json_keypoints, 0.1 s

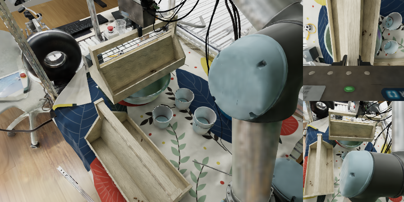R 649 33 298, -1 0 -100, -100 2 1, 22. Camera 130 399 705, 47 -40 -79, -63 -77 1
{"arm": {"points": [650.3, 33.0, 418.0, 670.5, 32.4, 297.9, 628.5, 33.0, 298.2]}}

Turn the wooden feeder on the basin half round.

{"arm": {"points": [649.8, 33.0, 418.9, 659.3, 29.8, 298.9, 640.1, 35.5, 298.9]}}
